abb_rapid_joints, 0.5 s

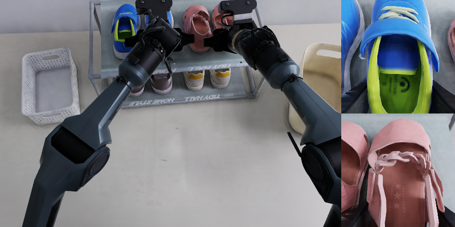R joints 23 116 -96 -16 33 25, 535 -145 215, 70 7 -71, 10 -100 0, 57. L joints -37 131 -137 24 69 -43, 520 39 218, 62 5 -78, 7 -100 -1, 57. Camera 9 8 855, 43 0 -90, 0 -100 0
T_ROB_R: MoveAbsJ [22.6,116.1,-95.9,-15.6,32.8,25.5], vmax, fine, tool0;
T_ROB_R: g_MoveTo 57.4;
T_ROB_L: MoveAbsJ [-37.4,131.0,-136.6,24.3,68.8,-42.6], vmax, fine, tool0;
T_ROB_L: g_MoveTo 57.0;

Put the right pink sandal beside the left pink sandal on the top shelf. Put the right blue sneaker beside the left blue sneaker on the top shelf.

T_ROB_R: MoveAbsJ [22.0,117.5,-98.0,-13.7,34.1,23.4], vmax, fine, tool0;
T_ROB_R: g_MoveTo 18.4;
T_ROB_L: MoveAbsJ [-37.3,130.7,-136.2,24.4,68.0,-42.6], vmax, fine, tool0;
T_ROB_L: g_MoveTo 16.1;
